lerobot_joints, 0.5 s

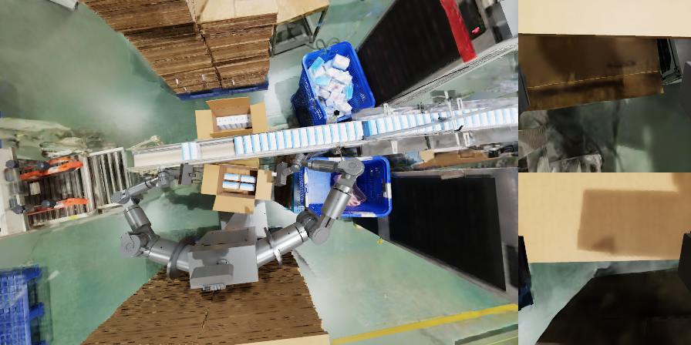R joints 20 47 -55 -105 121 36 -21, 334 -332 372, -15 41 -90, 94 -23 -27, 64. L joints 20 34 -2 -109 -91 61 34, 416 295 308, -13 -50 -86, -98 19 3, 65. Camera 336 -214 1592, 4 -1 -100, -10 -99 0
{"right_j1.pos": 19.7, "right_j2.pos": 47.5, "right_j3.pos": -55.0, "right_j4.pos": -104.9, "right_j5.pos": 120.5, "right_j6.pos": 36.3, "right_j7.pos": -21.0, "right_grip.pos": 67, "left_j1.pos": 20.2, "left_j2.pos": 34.2, "left_j3.pos": -2.0, "left_j4.pos": -108.5, "left_j5.pos": -90.9, "left_j6.pos": 61.1, "left_j7.pos": 34.4, "left_grip.pos": 68}

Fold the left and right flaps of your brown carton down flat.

{"right_j1.pos": 22.1, "right_j2.pos": 37.1, "right_j3.pos": -61.9, "right_j4.pos": -108.7, "right_j5.pos": 124.6, "right_j6.pos": 28.7, "right_j7.pos": -31.4, "right_grip.pos": 66, "left_j1.pos": 20.2, "left_j2.pos": 34.2, "left_j3.pos": -2.0, "left_j4.pos": -108.5, "left_j5.pos": -90.9, "left_j6.pos": 61.1, "left_j7.pos": 34.4, "left_grip.pos": 66}
